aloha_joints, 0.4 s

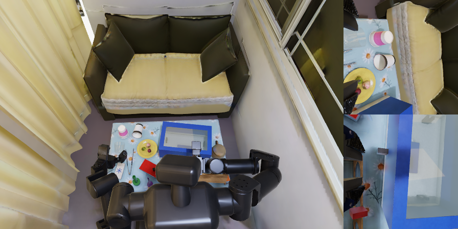R joints -54 -54 89 -142 -117 -4 -90, 294 -111 152, 37 -3 -93, -9 -100 -1, 30. L joints 17 9 29 -154 -14 73 -56, 376 338 244, 80 -20 -57, -25 -97 0, 82. Camera -143 45 1392, 54 -3 -84, -5 -100 1
[0.304, 0.158, 0.498, -2.680, -0.245, 1.269, -0.971, 1.00, -0.939, -0.944, 1.554, -2.483, -2.049, -0.069, -1.567, 0.36]

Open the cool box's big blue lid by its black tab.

[0.304, 0.158, 0.498, -2.680, -0.245, 1.269, -0.971, 1.00, -1.026, -0.842, 1.690, -2.413, -2.010, -0.183, -1.570, 0.44]
